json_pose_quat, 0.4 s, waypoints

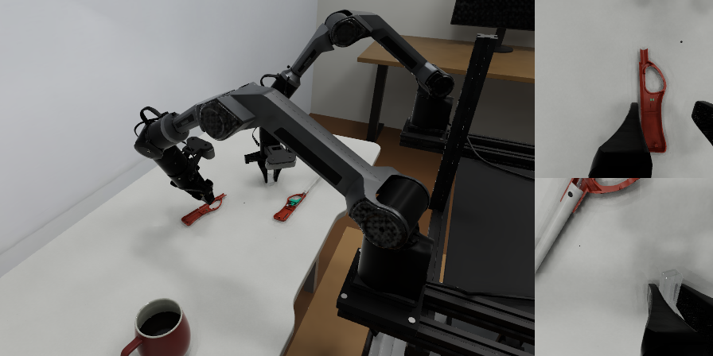R 370 -113 14, -1 -1 -100, 80 61 -1, 22. L 465 99 62, -12 -46 -88, -97 26 0, 58. Camera -15 738 611, 35 -76 -54, -91 -42 0
{"right": {"position": [0.370, -0.113, 0.014], "rotation": [0.002, -0.444, -0.896, 0.007], "gripper": 0.022}, "left": {"position": [0.465, 0.099, 0.062], "rotation": [0.194, 0.590, -0.769, 0.150], "gripper": 0.058}}

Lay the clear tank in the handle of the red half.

{"right": {"position": [0.370, -0.110, 0.015], "rotation": [0.000, -0.444, -0.896, 0.002], "gripper": 0.006}}
